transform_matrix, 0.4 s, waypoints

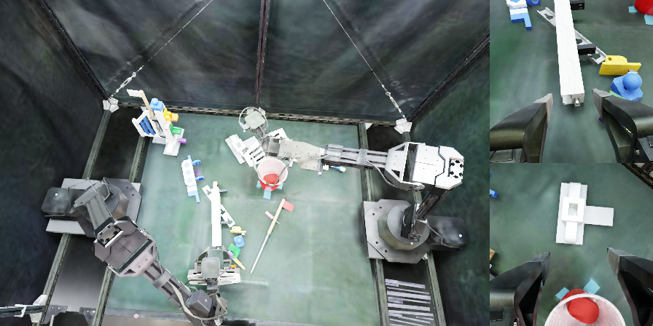R 214 8 140, 42 38 -82, 68 -73 1, 60. L -106 104 39, 89 7 -46, 11 -99 6, 42. Camera -229 14 984, 42 2 -91, 8 -100 1
right matrix: 0.599 0.679 0.425 0.214 0.559 -0.735 0.384 0.008 0.573 0.007 -0.820 0.140; gripper: 0.060
left matrix: 0.447 0.112 0.887 -0.106 0.104 -0.992 0.073 0.104 0.888 0.060 -0.455 0.039; gripper: 0.042

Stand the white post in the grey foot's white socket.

left matrix: 0.443 0.127 0.888 -0.100 0.117 -0.990 0.083 0.106 0.889 0.066 -0.453 0.048
